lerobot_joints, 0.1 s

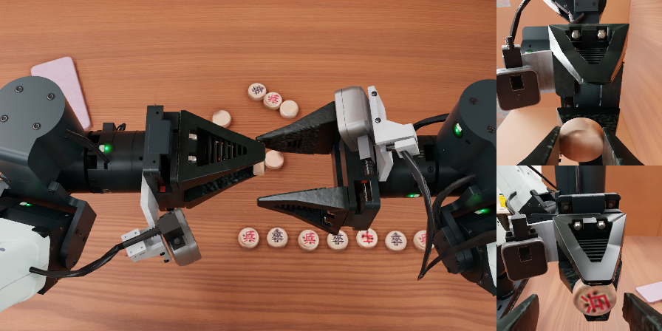R joints 21 78 26 53 -72 0, 217 3 242, -3 100 0, 100 3 1, 57. L joints -15 75 25 52 75 91, 224 22 248, 2 -100 0, 5 0 -100, 23. Camera -7 20 707, 44 1 -90, 1 -100 0
{"right_j1.pos": 21.1, "right_j2.pos": 77.8, "right_j3.pos": 26.2, "right_j4.pos": 52.5, "right_j5.pos": -72.0, "right_j6.pos": 0.1, "right_grip.pos": 63, "left_j1.pos": -15.3, "left_j2.pos": 75.1, "left_j3.pos": 24.9, "left_j4.pos": 51.6, "left_j5.pos": 74.8, "left_j6.pos": 91.2, "left_grip.pos": 25}

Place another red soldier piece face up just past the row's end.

{"right_j1.pos": 21.0, "right_j2.pos": 77.6, "right_j3.pos": 27.7, "right_j4.pos": 52.1, "right_j5.pos": -71.1, "right_j6.pos": -0.9, "right_grip.pos": 64, "left_j1.pos": -15.3, "left_j2.pos": 75.1, "left_j3.pos": 24.9, "left_j4.pos": 51.6, "left_j5.pos": 74.8, "left_j6.pos": 91.2, "left_grip.pos": 0}
